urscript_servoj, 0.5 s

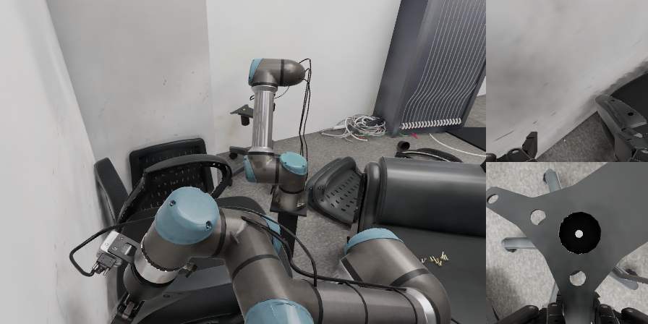R joints 7 -52 74 -109 -95 70, 193 -1149 409, -10 5 -99, 45 -89 -9, 31. L joints -60 -34 -114 -96 77 -152, 256 387 746, 48 1 -88, -1 -100 -2, 88. Camera -29 683 1322, 17 -80 -57, -98 -21 0
servoj([0.1244, -0.9104, 1.2946, -1.8946, -1.6657, 1.2258]) # right
rq_move(165) # right
servoj([-1.0398, -0.5884, -1.9978, -1.6744, 1.3421, -2.6459]) # left
rq_move(0) # left

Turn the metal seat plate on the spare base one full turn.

servoj([0.1206, -1.0033, 1.4435, -1.9459, -1.6592, 1.7424]) # right
rq_move(255) # right
